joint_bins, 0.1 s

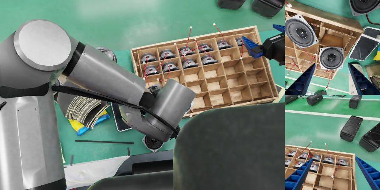R joints -2 -28 -23 -125 132 -73 75, 431 -312 226, 75 23 -62, 29 -96 -1, 101. L joints -99 29 -101 -123 -123 -73 -58, 292 15 132, 32 -1 -95, -37 92 -14, 76. Camera 122 70 873, 23 -2 -97, -9 -100 0

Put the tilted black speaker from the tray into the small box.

128 128 128 128 128 128 128 255 131 126 125 132 125 130 129 193
